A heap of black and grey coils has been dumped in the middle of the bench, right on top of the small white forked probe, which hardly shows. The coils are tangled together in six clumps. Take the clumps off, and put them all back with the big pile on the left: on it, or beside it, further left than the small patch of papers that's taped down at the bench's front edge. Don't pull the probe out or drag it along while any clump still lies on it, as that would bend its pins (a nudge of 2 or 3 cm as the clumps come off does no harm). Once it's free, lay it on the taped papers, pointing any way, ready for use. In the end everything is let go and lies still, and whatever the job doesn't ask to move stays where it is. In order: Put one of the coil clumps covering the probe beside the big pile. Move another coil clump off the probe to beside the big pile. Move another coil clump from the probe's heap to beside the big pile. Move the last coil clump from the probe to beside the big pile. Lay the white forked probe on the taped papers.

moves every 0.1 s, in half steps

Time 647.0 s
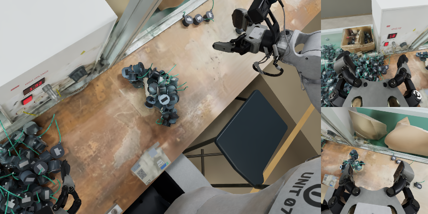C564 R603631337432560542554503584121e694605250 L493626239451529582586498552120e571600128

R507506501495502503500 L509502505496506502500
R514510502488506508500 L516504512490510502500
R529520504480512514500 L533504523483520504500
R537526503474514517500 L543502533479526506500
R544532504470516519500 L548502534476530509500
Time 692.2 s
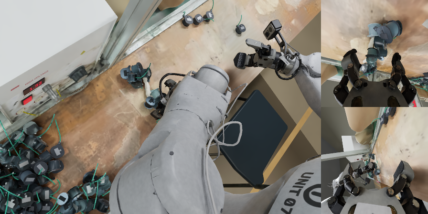C564 R641659341412536530536593495120e694604251 L581678297501600509451508413092e536573240

L502536501
L502526501
L502512501500500500460
L502504501500500500460
L503502500500500500460
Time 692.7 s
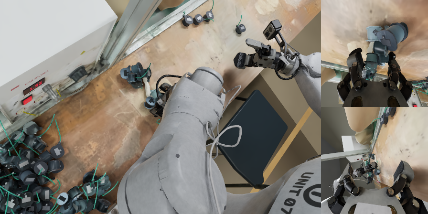C564 R641659341412536530536593495120e694604251 L581682297501600509451508413068e539576239

L501502498500500500460
L501502498500500500460
L501500498498500499460
L501496498
L501492498
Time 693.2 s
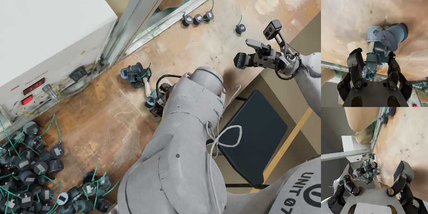C564 R641659341412536530536593495120e694604251 L582682297501600508451508413067e539575239

L500486500
L497482503
L496466505
L497452503
L496436505
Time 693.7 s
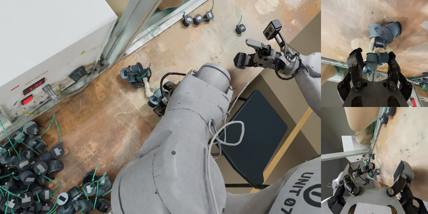C564 R641659341412536530536593495120e694604251 L582675296501600508451507413067e535571240

L497430503
L499444504
L499462504
L497482503
L497492503
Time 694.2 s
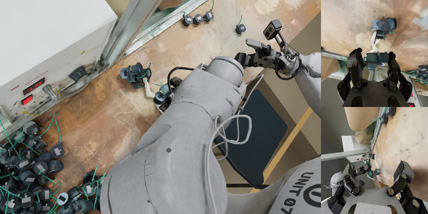C564 R641659341412536530536593495120e694604251 L582665297501600508451508413067e531565241

L499496502
L497496503
L497496503
L497496503
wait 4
L490500494
